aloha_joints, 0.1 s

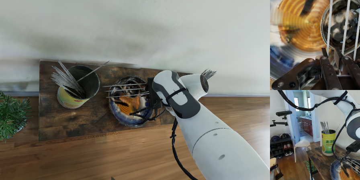R joints -8 35 -20 -105 32 137 36, 592 -267 78, 10 14 -99, 99 9 11, 19. Camera 447 197 769, 20 -51 -84, -12 -86 49
[-0.145, 0.611, -0.348, -1.837, 0.556, 2.395, 0.626, 0.22]

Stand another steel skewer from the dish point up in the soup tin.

[-0.143, 0.640, -0.352, -1.804, 0.548, 2.384, 0.656, 0.21]
